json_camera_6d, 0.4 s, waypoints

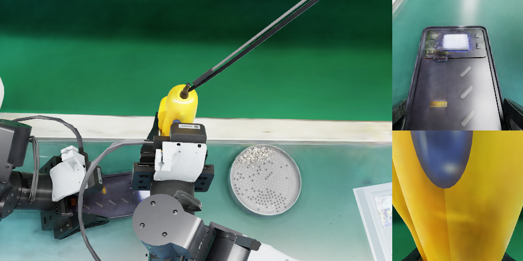R -33 -10 701, -3 -88 47, 99 4 14, 39. L -163 110 844, 74 15 66, 22 87 -45, 80. Camera 865, 15 -36 -92
{"right": {"position": [-0.033, -0.010, 0.701], "rotation": [0.141, -0.465, -0.874, 0.990, 0.043, 0.137], "gripper": 0.039}, "left": {"position": [-0.163, 0.110, 0.844], "rotation": [0.637, -0.477, -0.606, 0.221, 0.866, -0.449], "gripper": 0.080}}

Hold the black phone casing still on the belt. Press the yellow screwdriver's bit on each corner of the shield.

{"right": {"position": [-0.029, -0.012, 0.701], "rotation": [0.128, -0.466, -0.876, 0.992, 0.049, 0.118], "gripper": 0.000}, "left": {"position": [-0.155, 0.079, 0.832], "rotation": [0.613, -0.389, -0.688, 0.201, 0.919, -0.340], "gripper": 0.038}}
